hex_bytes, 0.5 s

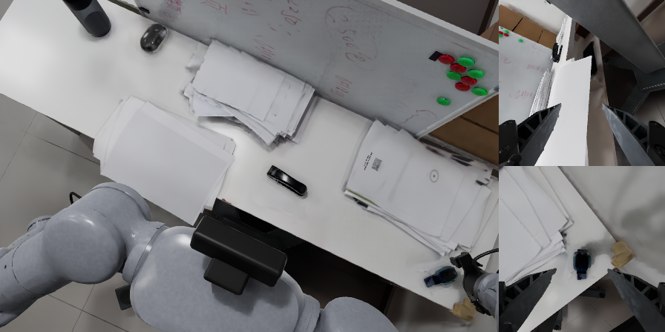R 530 1055 -110, 8 100 4, 41 1 -91, 82. L -299 1149 76, 85 41 34, -22 85 -48, 65. Camera 1148, 0 99 16, 100 0 0

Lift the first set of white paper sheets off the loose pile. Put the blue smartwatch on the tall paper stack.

7F38098097FB7F87F80237DB8978217ED816881368
